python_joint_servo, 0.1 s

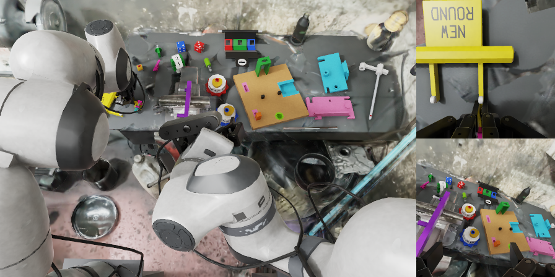R joints 55 -19 1 -153 -74 128 94, 385 -20 280, 80 -19 -57, 4 -93 38, 88. L joints -19 35 16 -114 -16 146 -68, 602 273 16, 0 1 -100, 97 -26 0, 6. Camera 72 -2 922, 39 0 -92, 2 -100 1
right.servo_j([0.952, -0.328, 0.026, -2.662, -1.290, 2.227, 1.633])
right.gripper.move(0.088)
left.servo_j([-0.331, 0.610, 0.274, -1.991, -0.280, 2.555, -1.192])
left.gripper.move(0.006)

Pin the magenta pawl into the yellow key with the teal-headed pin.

right.servo_j([0.962, -0.247, 0.050, -2.608, -1.364, 2.209, 1.693])
right.gripper.move(0.048)
left.servo_j([-0.328, 0.613, 0.271, -1.995, -0.281, 2.561, -1.184])
left.gripper.move(0.000)
